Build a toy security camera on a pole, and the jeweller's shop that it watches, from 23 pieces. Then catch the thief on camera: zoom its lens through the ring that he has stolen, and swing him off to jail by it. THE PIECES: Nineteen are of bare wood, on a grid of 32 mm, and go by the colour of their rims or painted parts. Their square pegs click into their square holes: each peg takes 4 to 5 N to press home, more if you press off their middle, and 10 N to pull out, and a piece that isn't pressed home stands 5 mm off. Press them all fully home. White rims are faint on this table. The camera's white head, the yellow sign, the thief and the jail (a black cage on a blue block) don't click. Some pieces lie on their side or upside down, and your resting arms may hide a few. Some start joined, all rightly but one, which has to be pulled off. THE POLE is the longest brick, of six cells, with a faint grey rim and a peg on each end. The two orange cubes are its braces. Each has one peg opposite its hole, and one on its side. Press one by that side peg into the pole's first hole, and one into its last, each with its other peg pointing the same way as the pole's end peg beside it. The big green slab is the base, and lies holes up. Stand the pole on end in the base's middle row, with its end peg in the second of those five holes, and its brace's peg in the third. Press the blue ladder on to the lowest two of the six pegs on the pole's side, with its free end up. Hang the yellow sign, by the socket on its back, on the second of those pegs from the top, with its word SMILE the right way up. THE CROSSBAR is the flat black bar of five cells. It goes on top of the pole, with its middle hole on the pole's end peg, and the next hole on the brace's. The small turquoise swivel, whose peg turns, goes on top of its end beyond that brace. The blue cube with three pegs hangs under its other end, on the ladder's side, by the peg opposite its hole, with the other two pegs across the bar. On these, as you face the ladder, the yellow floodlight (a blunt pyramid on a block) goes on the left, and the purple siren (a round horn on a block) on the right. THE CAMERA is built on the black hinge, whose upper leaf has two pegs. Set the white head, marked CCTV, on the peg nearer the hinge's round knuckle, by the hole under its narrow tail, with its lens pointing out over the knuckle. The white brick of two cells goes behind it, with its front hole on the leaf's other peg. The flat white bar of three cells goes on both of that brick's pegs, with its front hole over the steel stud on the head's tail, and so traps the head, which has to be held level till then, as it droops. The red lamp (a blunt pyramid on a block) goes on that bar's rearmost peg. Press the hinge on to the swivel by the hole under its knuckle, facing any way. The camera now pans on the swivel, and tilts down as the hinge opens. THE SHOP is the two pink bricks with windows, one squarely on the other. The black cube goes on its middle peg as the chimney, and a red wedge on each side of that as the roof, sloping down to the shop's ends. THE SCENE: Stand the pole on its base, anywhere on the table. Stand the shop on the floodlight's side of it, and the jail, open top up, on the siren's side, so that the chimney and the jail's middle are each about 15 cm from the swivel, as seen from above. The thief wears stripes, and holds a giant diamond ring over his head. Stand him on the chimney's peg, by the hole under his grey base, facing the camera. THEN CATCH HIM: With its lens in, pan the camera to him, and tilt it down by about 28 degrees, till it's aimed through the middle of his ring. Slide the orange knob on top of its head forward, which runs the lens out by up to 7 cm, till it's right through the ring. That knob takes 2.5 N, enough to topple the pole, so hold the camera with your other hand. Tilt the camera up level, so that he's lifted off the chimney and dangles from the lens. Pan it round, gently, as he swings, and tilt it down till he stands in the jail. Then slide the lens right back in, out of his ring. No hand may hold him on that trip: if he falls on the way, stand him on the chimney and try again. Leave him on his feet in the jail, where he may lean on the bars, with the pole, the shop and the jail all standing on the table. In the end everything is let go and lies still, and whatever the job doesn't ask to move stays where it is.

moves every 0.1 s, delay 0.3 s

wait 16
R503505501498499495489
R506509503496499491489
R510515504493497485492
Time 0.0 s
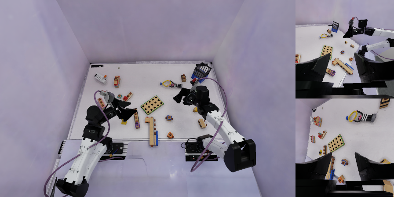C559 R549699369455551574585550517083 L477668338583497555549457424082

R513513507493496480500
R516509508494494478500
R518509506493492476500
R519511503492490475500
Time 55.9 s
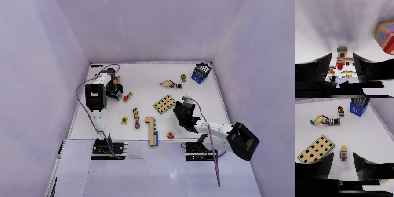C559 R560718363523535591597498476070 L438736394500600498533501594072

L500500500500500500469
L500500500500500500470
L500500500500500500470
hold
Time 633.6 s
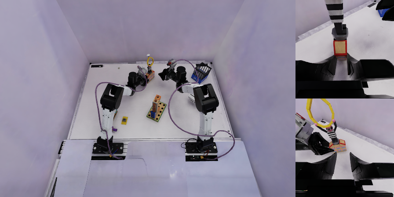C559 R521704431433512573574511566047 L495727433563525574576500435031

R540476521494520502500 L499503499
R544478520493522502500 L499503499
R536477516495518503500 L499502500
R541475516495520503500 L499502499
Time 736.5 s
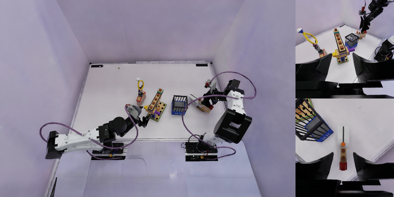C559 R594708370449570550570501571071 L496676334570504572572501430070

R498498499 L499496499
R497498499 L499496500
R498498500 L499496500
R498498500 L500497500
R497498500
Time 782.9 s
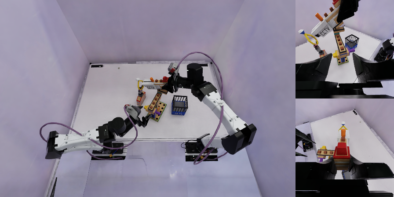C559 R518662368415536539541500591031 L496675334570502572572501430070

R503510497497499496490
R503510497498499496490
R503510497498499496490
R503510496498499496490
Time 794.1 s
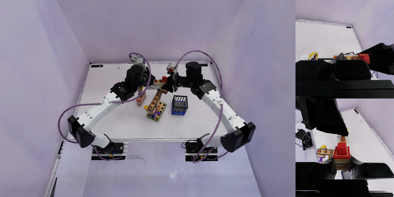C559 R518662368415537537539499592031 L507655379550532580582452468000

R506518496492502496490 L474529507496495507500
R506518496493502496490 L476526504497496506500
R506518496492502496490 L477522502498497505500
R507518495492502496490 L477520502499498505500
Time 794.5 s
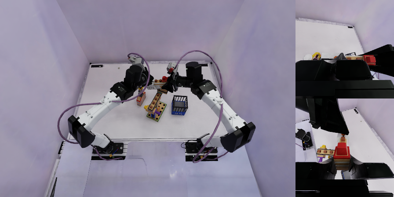C559 R518662369415537537540499592031 L504659381549533581583452470000

R507519495492502495490 L476518502499499505500
R507519495492502495490 L476518502498499506500
R507519495492502496490 L477517502498499506500
R506518496492502496490 L481515500498499506500
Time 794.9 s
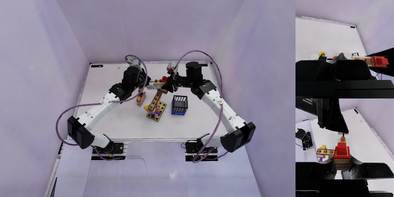C559 R518662369415537537540499592031 L500663383547534582583452472000

R506518496493502496490 L482514499499499505500
R507518496492502496490 L483513499499499505500
R507519495492502496490 L482513499499499505500
R507519495492502495490 L482513499499499506500
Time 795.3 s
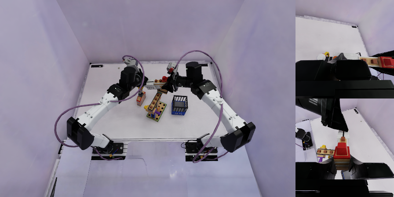C559 R518662369415537537540499592031 L496665385547535581583452473000

R507519495492502495490 L482513499499499506500
R507519495492502495490 L484512499499498505500
R506518496492502496490 L485511498499498505500
R506518496493502496490 L485511498499497506500
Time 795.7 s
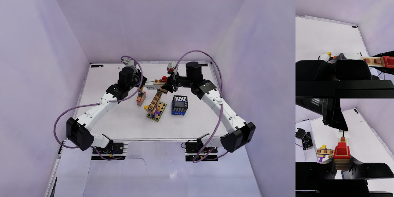C559 R518662369415537537539499592031 L494666386548534581583451472000

R506518496493502496490 L485511498498497506500
R507518496492502496490 L485511498498497506500
R507519495492502495490 L485511498498497506500
R507519495492502495490 L485511498498497506500
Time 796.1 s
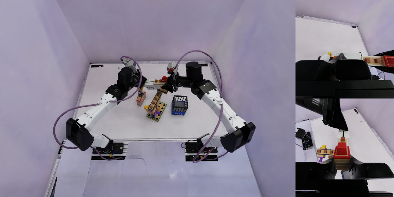C559 R518662369415537537539499592031 L494667386549533581582451471000

R507519495492502495490 L485511498498497506500
R506518496492502496490 L485511498498497507500
R506518496493502496490 L485511498498496507500
R506518496493502496490 L485511498498496507500
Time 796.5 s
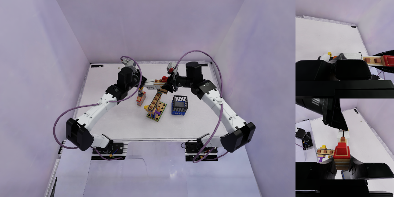C559 R518662369415537537539499592031 L494667386549533580582451470000

R507518496492502496490 L485511498498496506500
R507519495492502495490 L485511498498496506500
R507519495492502495490 L485511499498496507500
R507519495492502495490 L485511498498496507500
R506518496492502496490 L484511499498496507500
R506518496493502496490 L484511499498496506500
R506518496493502496490 L485511498498496506500
R506518496492502496490 L485511498498496507500
R507519495492502495490 L485511498498496507500
R507519495492502495490 L484511498498496507500
R507519495492502495490 L485511498498496506500
R506518496492502496490 L484511499498496506500
R506518496493502496490 L485511498498496507500
R506518496493502496490 L485511498498496507500
R506518496492502496490 L484512499498496507500
R507519495492502495490 L484511499498496506500
R507519495492502495490 L485511498498496506500
R507519495492502495490 L485511498498496507500
R506518496492502496490 L485511499498496507500
R506518496493502496490 L484511499498496506500
R506524495490502494490 L490508498499497505500
R506531494488502493490 L495504498499498503500
R507531494488502493490 L500501498499499502500
R506530494489502493490 L504498498500500500500
R506530494489502493490 L499493493
R506530494489502493490 L494488489
R507530494489502493490 L486480481
R507530494489502493490 L480474475
R507530494488502493490 L480472475
R506530494488502493490 L481471478
R506530494489502493490 L485474481
R506530494489502493490 L486479483
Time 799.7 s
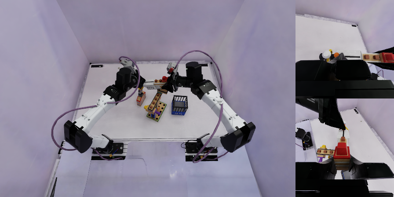C559 R518662369415537537539499592031 L491665382549535580582451472000

R507530494488502493490 L488481484
R507530494488502493490 L489481484
R507530494489502493490 L491481485
R506530494489502493490 L491481486
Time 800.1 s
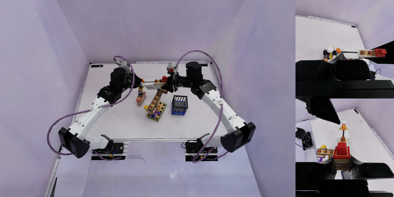C559 R518662369415537537539499592031 L487660379548534581582450472000

R506530494489502493490 L491481487
R507530494489502493490 L491481488
R507530494489502493490 L492481488
R507530494488502493490 L494482490
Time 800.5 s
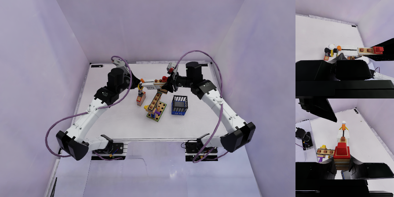C559 R518662369415537537539499592031 L485659376548535580582450473000

R506530494488502493490 L496484491
R506530494489502493490 L497486493
R506530494489502493490 L497487493
R507530494489502493490 L497486493503501501500
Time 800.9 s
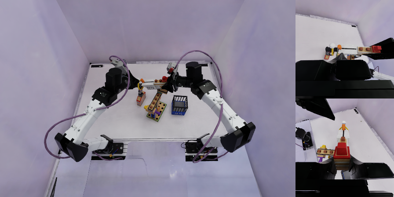C559 R518662369415537537539499592031 L483657375548535580582450473000

R507530494488502493490 L497486494503501501500
R507530494488502493490 L497486494503501501500
R506530494488502493490 L497486494503501500500
R506530494489502493490 L497486494503501500500
R506530494489502493490 L497487494503501500500
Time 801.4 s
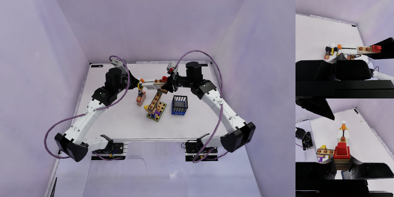C559 R518662369415537537539499592031 L483657375548535580582450473000

R507530494489502493490 L497487494503501501500
R507530494489502493490 L497487494503501501500
R507530494488502493490 L497487494503501500500
R506530494488502493490 L497486494503501500500
R506530494489502493490 L497486494503501500500
R506530494489502493490 L497486494503501500500
R507530494489502493490 L497486494503501500500
R507530494488502493490 L497486494503501500500
R507530494488502493490 L497487495503501500500
R506530494489502493490 L498491496
R506530494489502493490 L499497498
R506530494489502493490
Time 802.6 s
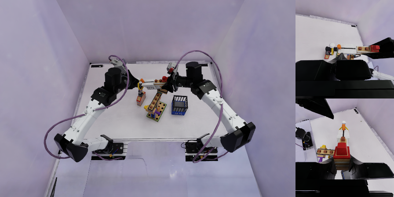C559 R518662369415537537539499592031 L483656374548535580582450473000

R507530494489502493490 L500503500
R507530494489502493490 L501503500
R507530494488502493490 L501503500
R507530494488502493490 L501502501
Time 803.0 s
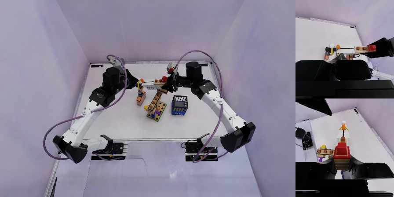C559 R518662369415537537539499592031 L482653373549533581581450471000

R506530494489502493490 L501502501
R502516496494501499490 L498503495504502503540
R497501499499499505490 L496504490508503505540
R497501500499499505490 L496504490507503505540
R498502499499499507490 L494508486511504507540
R499502498500500508490 L494510485515505509540
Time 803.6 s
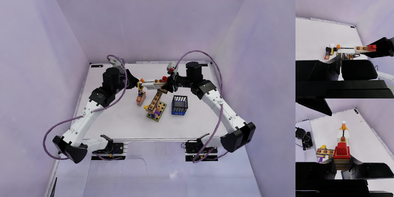C559 R518662368415536537539499592031 L482653372549532581582451470022

R501502497501500510490 L493518483517506511527
R502501497501500511490 L492516482519506512505
R502501497501499512490 L495511484521506511500
R501501497501499512490 L496511486520505511500
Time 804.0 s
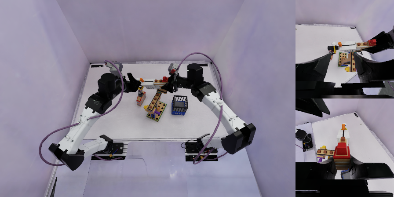C559 R518662368412530537539498592031 L478653367550526583583460462079

R501501497502499512490 L497513489518504510500
R501501497502499512490 L496514492517503510500
R501501497502499512490 L497515495515502509500
R501500497502499512490 L497515496513501508500
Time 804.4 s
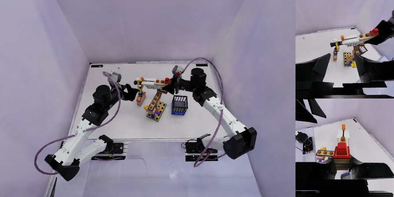C559 R519662368410520539539499592031 L475655360553515583584476451081

R501500497502499512490 L499514497511501507500
R502500496502499512490 L499513498510501506500
R502500496502499512490 L500513499508500505500
R502501496502499512490 L501513500506500504500
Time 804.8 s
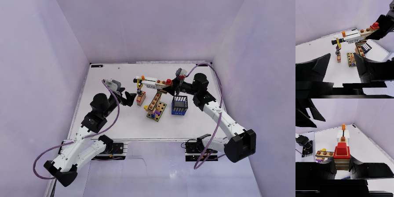C559 R520663367408508539539499592031 L472658356555507583583490446081

R502503497501499511490 L502512502504500503500
R502504497501499510490 L503512504
R502506498499499507490 L503513505
R501508499497499504490 L503512504
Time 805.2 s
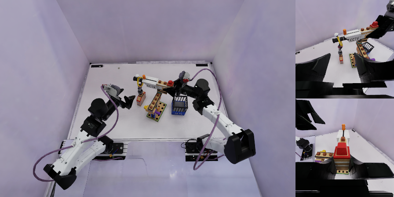C559 R521664367408496540540499592031 L471658354556500583583498444081

R500511500496499501490 L504513504
R500514500495499500490 L504513503
R500515500494499499490 L504513504
R500514500494499499490 L503513504
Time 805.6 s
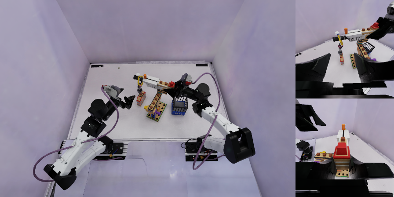C559 R522665367409489540540499591031 L471657354556499583583500444081

R500514500494499499490 L503514504
R500514500493499499490 L504514504
R500514500493499499490 L504514503
R500514501493499499490 L504514503
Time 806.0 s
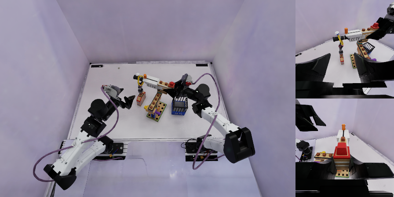C559 R522665366409488540540498591031 L471657354556498583583500444081

R500514501493499499490 L503514504
R500514500493499499490 L504514504
R500514500493499499490 L504514504
R500514500494500499490 L504514504
